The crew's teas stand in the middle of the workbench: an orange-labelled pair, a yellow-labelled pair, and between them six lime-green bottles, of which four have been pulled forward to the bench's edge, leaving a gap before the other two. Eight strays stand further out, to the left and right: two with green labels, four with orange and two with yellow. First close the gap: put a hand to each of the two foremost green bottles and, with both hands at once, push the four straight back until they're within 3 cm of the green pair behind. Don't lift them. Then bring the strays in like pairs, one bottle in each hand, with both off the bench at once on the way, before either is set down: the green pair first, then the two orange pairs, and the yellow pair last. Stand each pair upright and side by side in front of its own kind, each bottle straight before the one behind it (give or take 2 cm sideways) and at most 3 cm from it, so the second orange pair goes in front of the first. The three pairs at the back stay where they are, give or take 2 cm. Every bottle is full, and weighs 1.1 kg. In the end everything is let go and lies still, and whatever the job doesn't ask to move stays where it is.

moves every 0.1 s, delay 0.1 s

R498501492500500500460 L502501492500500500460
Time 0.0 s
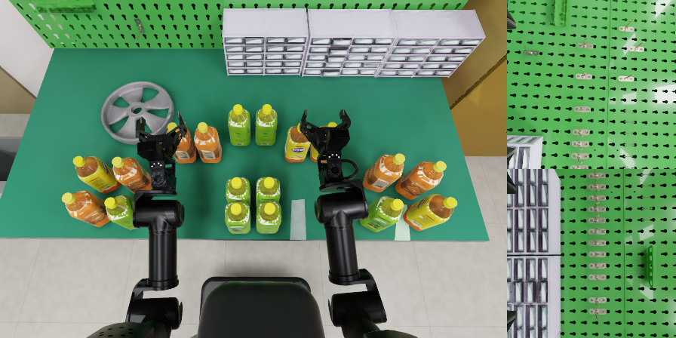C568 R546682377500492600600501500104e556702235 L424680372489482598599495510104e432705231

R497503483500500500460 L504503483500500500460
R494507473499499501460e518506477 L507507473499501499460e483504472
R493510467497499501460e524506472 L509509467497502498460e477503466
R492513464496498501467 L511511465496503499467
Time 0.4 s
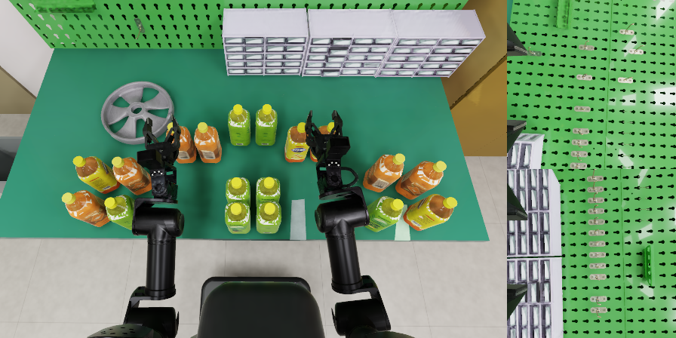C568 R545682370500493600600503500059e559704230 L425681365489483598599493510059e430706225

R492514464496498502478 L512513466496503498479
R494518466496498503491e521502470 L511517467496503497492e480498467
R495520467496498503500e527499471 L511519468495503496500e474495468
R496523468495497502500 L513522470495504498500
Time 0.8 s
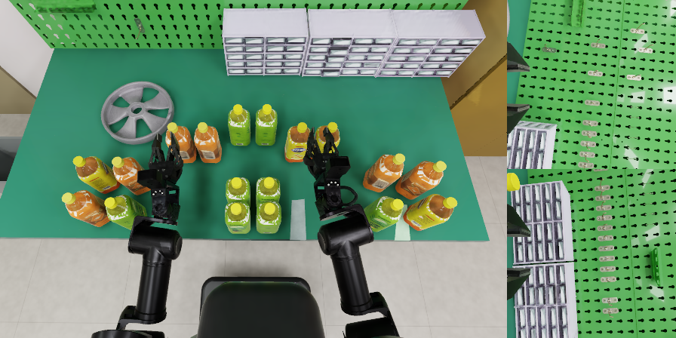C568 R542687357498497600600507502033e565706218 L429686352492488599599489507033e424706211

R495525469495497503500 L513523471495504497500
R498526470494498504500e517496472 L512526472494504496500e483492473
R498527471494498504500e520494474 L511525473494503495500e480490476
R498526471494498503500 L512526474494504497500
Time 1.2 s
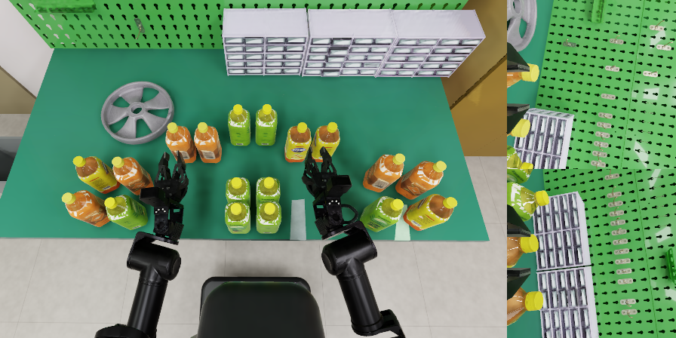C568 R541696345494504600599513505032e571705207 L433695341496496600599484503033e418704200

R497528471494498504500 L513526474493504496500
R498527472494498504500 L512527474493504495500
R499528472493498504500e512492476 L512527474493504495500e489490480
R499528472493498504500e513491477 L511528475493503496500e488489482
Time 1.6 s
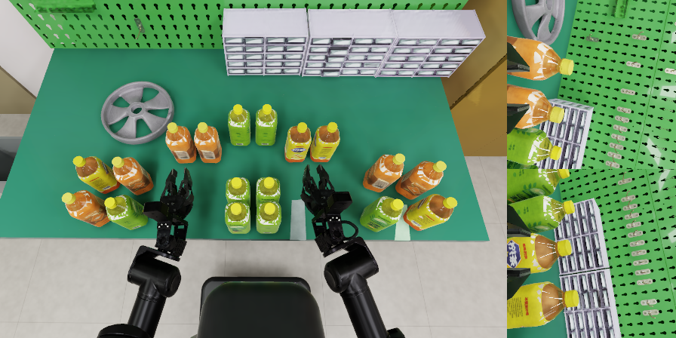C568 R539706334491511599598519507032e575703197 L438705331501505600598478500033e415701191

R498528472493498503500 L512527475493504497500
R497528472493498504500 L513527474492504496500
R497527472493498504500 L512526474492503495500
R498527471493498504500 L512525474493503496500
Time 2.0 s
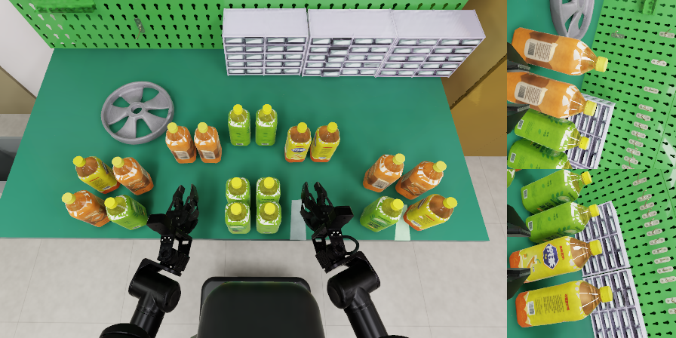C568 R538716323488519597597525507032e578700188 L442716321506515599596472498033e412697184

R497526471494498504500 L513525474493503496500
R497526471493499503500 L513525473492503496500
R496527470493499503500 L513524473493503496500e495490486
R494524470493499504500 L514523472493502496500e495490487
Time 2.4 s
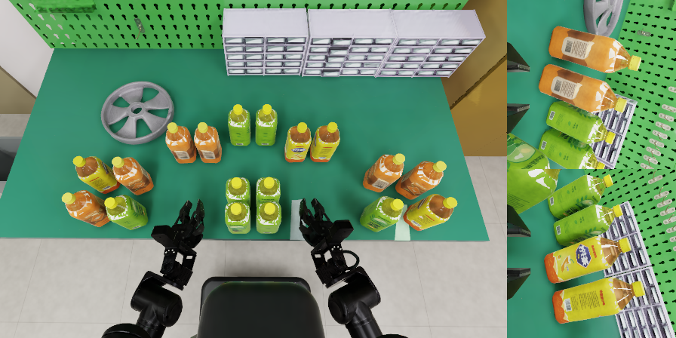C568 R537726313484527595595531507032e578696179 L446725311511524596594467497033e412693177

R492525469493499504500 L514524471492502496500
R490522469494499503500 L515523470492502497500
R489522468494499503500 L515520471494503497500
R487520467493499503500 L516517470494502497500
